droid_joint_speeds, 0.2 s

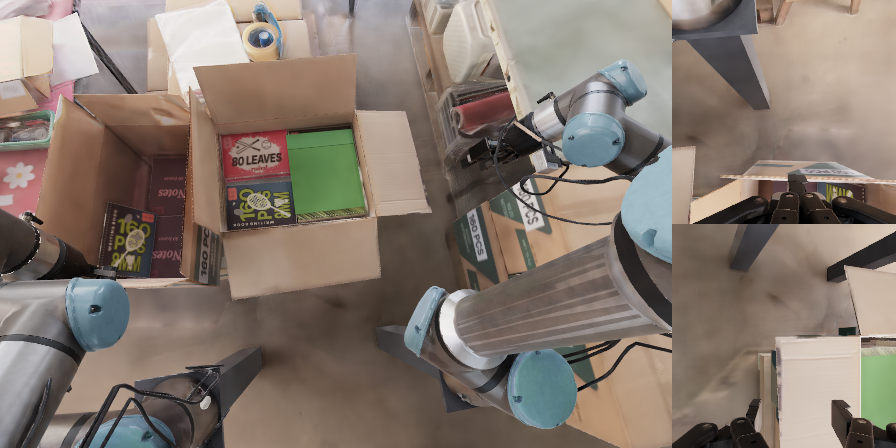R joints 50 -76 121 -119 -73 -43, 444 -406 448, -1 40 -92, 1 92 40, 61. L joints 84 -107 142 -116 -90 0, 265 411 488, -16 2 -99, 10 100 0, 0. Camera 162 30 1156, 24 -11 -96, -15 -99 8

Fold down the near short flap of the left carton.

[-0.02, 0.12, 0.01, -0.06, 0.06, -0.05, 0.77, 0.01, 0.05, 0.14, -0.19, 0.00, 0.01, 1.00]
